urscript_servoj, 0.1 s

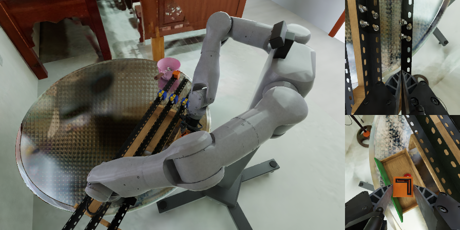R joints 3 -88 -38 -102 123 24 -32, 288 124 83, 15 28 -95, 89 -45 1, 40. L joints -11 -31 61 -55 -32 -18 -55, 389 527 103, -1 -6 -100, -100 -2 1, 2. Camera 120 640 940, 26 -56 -78, -91 -42 0
servoj([0.0449, -1.5318, -0.6682, -1.7821, 2.1496, 0.4132, -0.5615]) # right
rq_move(132) # right
servoj([-0.1981, -0.5454, 1.0606, -0.9521, -0.5555, -0.3152, -0.9590]) # left
rq_move(249) # left

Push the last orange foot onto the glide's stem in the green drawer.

servoj([0.0403, -1.5061, -0.6684, -1.8094, 2.1706, 0.3829, -0.5936]) # right
rq_move(255) # right
rq_move(255) # left
